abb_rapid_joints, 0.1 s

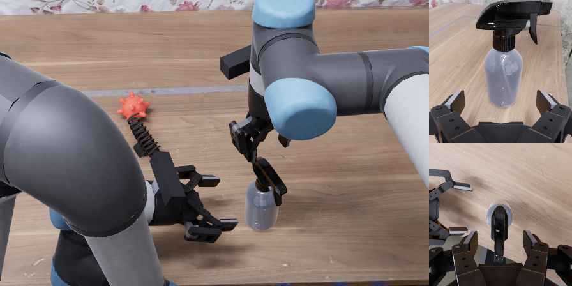R joints -177 -95 112 -107 -90 -25, 430 -93 229, 0 0 -100, 47 -88 0, 55. L joints -213 -56 142 -231 -125 21, 408 -22 95, 26 -85 -47, -96 -29 0, 85. Camera -142 17 992, 61 -3 -80, -4 -100 0
T_ROB_R: MoveAbsJ [-176.9,-94.9,112.1,-107.1,-90.1,-24.8], vmax, fine, tool0;
T_ROB_R: g_MoveTo 55.3;
T_ROB_L: MoveAbsJ [-213.1,-55.9,141.8,-231.2,-124.5,21.3], vmax, fine, tool0;
T_ROB_L: g_MoveTo 84.9;

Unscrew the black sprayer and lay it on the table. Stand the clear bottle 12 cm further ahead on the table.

T_ROB_R: MoveAbsJ [-177.0,-94.3,115.7,-111.5,-90.1,-23.7], vmax, fine, tool0;
T_ROB_R: g_MoveTo 40.1;
T_ROB_L: MoveAbsJ [-217.8,-51.3,138.3,-234.0,-120.6,18.2], vmax, fine, tool0;
